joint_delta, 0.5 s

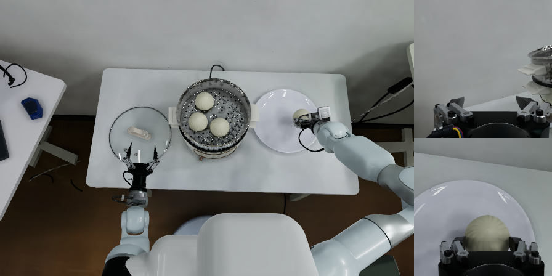R joints 27 31 -99 82 105 -14 10, 597 -379 86, 56 9 -83, 17 -99 0, 71. L joints 96 -84 -40 -112 5 -10 5, 433 284 186, 100 -1 -7, -2 -97 -25, 90. Camera 76 22 1345, 32 1 -95, 2 -100 -1

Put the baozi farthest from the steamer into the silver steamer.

R502481535524490473516497
